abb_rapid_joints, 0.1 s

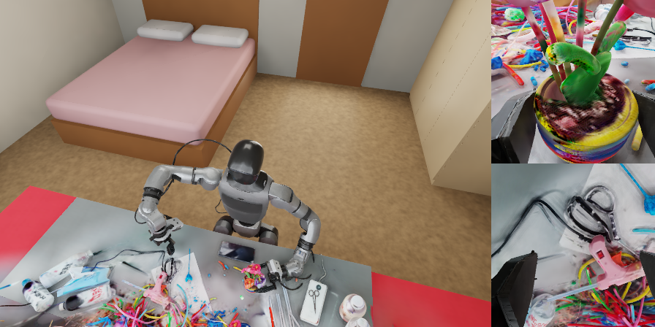R joints -94 -89 94 6 -7 -51 61, 248 -256 141, 5 -2 -100, 42 91 0, 79. L joints -5 52 -33 16 -43 -37 -40, 244 106 57, 53 -84 -8, -85 -53 0, 70. Camera 664 195 1141, -67 -20 -71, -28 96 0
T_ROB_R: MoveAbsJ [-93.6,-88.9,94.0,6.4,-7.1,-51.2,60.8], vmax, fine, tool0;
T_ROB_R: g_MoveTo 78.6;
T_ROB_L: MoveAbsJ [-4.9,51.5,-32.6,16.1,-43.3,-37.4,-39.8], vmax, fine, tool0;
T_ROB_L: g_MoveTo 70.1;

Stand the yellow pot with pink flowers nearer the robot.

T_ROB_R: g_MoveTo 79.8;
T_ROB_L: MoveAbsJ [-4.8,51.5,-32.6,16.0,-43.2,-37.4,-39.7], vmax, fine, tool0;
T_ROB_L: g_MoveTo 34.3;
